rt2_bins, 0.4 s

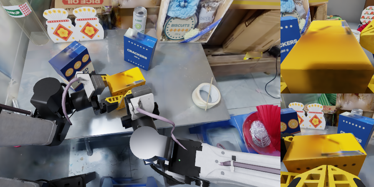R 232 -46 158, 97 16 -18, 16 -99 2, 0. L 272 -2 120, 27 -96 -9, -96 -28 1, 56. Camera 59 -8 551, 40 -15 -91, -16 -98 9

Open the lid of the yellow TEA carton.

0 128 128 128 128 128 128 255 127 128 127 129 129 128 131
